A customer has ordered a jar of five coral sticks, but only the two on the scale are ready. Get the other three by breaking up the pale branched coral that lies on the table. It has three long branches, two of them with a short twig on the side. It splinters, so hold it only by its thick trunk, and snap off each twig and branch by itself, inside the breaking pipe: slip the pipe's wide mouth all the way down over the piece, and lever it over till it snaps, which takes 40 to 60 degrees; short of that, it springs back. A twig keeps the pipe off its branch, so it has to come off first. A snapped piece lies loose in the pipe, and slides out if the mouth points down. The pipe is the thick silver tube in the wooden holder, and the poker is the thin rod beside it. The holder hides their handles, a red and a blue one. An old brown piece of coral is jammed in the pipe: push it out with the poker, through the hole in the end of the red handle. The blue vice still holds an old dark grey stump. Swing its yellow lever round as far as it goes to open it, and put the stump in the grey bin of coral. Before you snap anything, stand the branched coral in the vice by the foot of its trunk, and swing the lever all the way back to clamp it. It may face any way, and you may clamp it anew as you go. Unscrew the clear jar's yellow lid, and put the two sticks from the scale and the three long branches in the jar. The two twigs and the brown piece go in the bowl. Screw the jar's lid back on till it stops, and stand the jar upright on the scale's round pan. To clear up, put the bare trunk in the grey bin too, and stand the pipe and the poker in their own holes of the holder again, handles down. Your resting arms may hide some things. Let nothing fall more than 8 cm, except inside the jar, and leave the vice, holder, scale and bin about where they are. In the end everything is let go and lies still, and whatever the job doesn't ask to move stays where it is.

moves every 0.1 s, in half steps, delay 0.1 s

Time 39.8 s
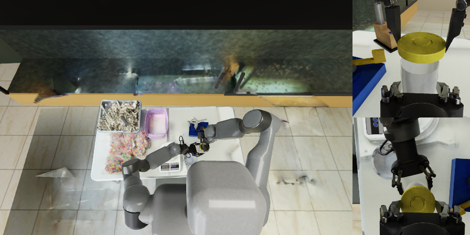C565 R548832341495600500502500600072e593675323 L550855344582555518522500402077e432764286

R601494457500502534490 L500500500500500500505
R618542472499514518490 L482482497
R611578495498522504490 L462462491
R580600503497528486490 L441446488500498500500
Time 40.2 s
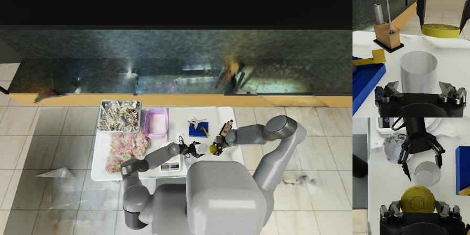C565 R566834336478597501505500600072e612675314 L548853343581555518522500402088e428763285

R568608501494534470490 L437436486500496500500
R526598494494526472490 L429454479492478505500
R512586495495520478490 L426476473483460511500
R502570494497510488490 L432492461479456513494e449502420
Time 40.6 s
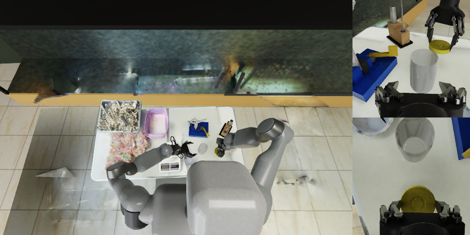C565 R579854336496600501527500596072e609690318 L532845342576560526534497406088e413758278

R496556498 L438496466479454515494e467508424
R496544500 L438500474479452515481
R496540502 L435500476479454517484
R496524502 L431502479481454519474
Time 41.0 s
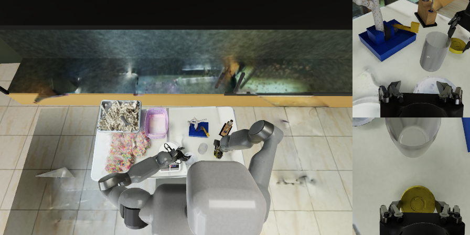C565 R579864336500600500530500595072e605700320 L517846336556574538565490425074e407759264

R496510500 L433498483481454519482
R494502504500500500518 L431498487479454519478e510514475
R496500504500500500518 L432494495479454519487e510510495
R496500504500500500515 L434492504481460521492
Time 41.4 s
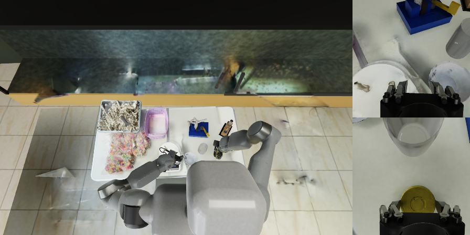C565 R579866336500600500530500595079e604702321 L501848332529587540588492454047e407761256

R496500502500500500505 L443488508483464519500
R496500502 L457488513489474513500
R496500502 L471488514493484510500
R496500502 L485494507496492504500e494490524
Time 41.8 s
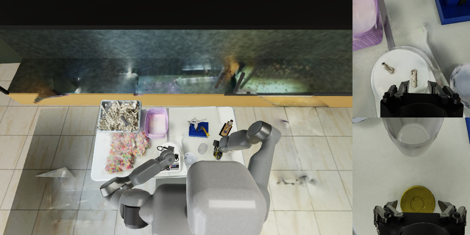C565 R579866336501600500530500595089e604702321 L490846333509594534597499476042e409762259

R496500502 L496498506e493490518
L494502502
L496502500
L496500502
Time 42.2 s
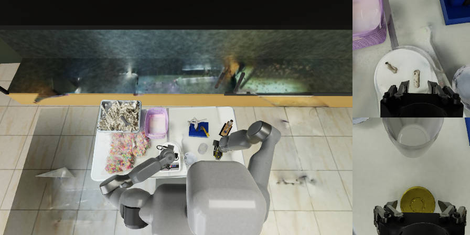C565 R579866336500600500530500595089e604702321 L489846334508594533597499478042e409761262

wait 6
R500486500 L500516506
R500470502 L501530510
R509452517503500510500 L501538510
R520442527505500516500 L503538510e499486540
R543452549508502525500 L501534510e497480548
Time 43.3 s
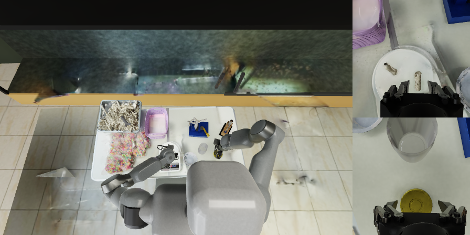C565 R578860338495600501529500596089e607697319 L489851336508594533598499478042e410762264

R546466563510502535500 L495530512
R568472557514506533500 L498520504
R571472543518508531500 L502508500e496484528
R567474523520510531490 L504500500500500500460e492478536
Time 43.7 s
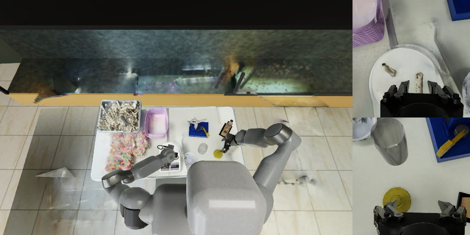C565 R584852349471595510529499596089e620694311 L489856337508594533598499478042e410759270

R567474513520512529490 L498500502502502502460
R566476500520514527484 L498500500500500502471
R562476500522516526489 L500500498500500500486
R558480500522520524485 L500500500500500500486e492480526
